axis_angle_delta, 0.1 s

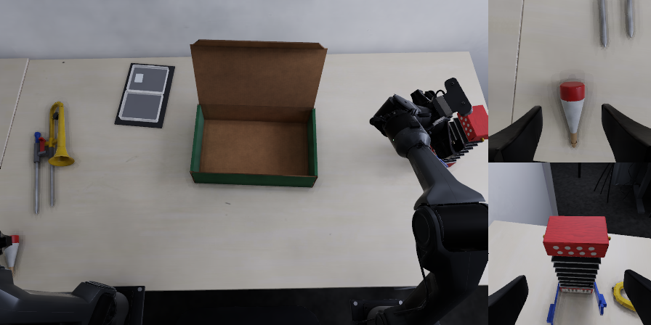R 422 -437 195, 24 -79 -57, -96 -30 1, 98. L 129 597 82, 29 5 -96, 21 -98 1, 59. Camera 9 -2 911, 39 3 -92, 5 -100 -1

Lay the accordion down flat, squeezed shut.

right position: 0.5 -1.4 -0.2; rotation: -0.01 -0.04 -1.00 2.3; gripper: 10.0
left position: 0.6 0.0 -2.1; rotation: 0.77 -0.62 -0.11 0.5; gripper: 6.0
